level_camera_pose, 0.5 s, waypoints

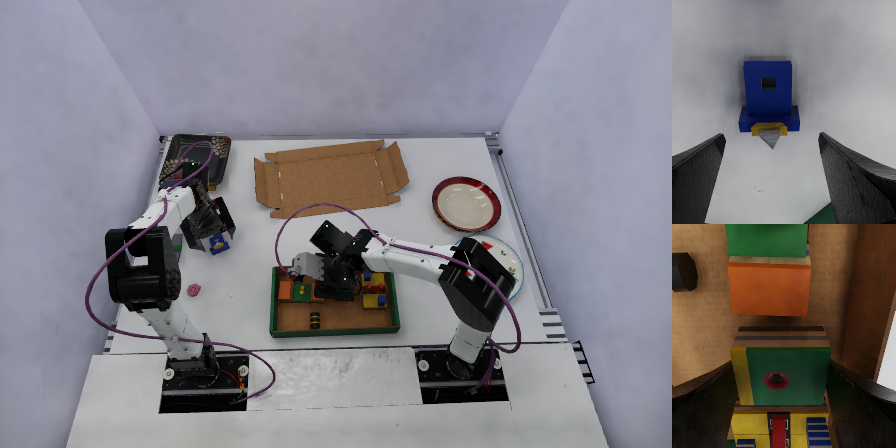R 11 914 355, -36 93 0, -2 0 100, 62. L -328 905 488, -8 98 19, 88 -2 47, 75. Camera 953, 0 86 51, 100 -1 0
R503729339464593500498500600062 L418726372492598519588498547075

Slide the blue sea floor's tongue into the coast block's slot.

R504733337465594497497502600021 L418732371492598516589499546076
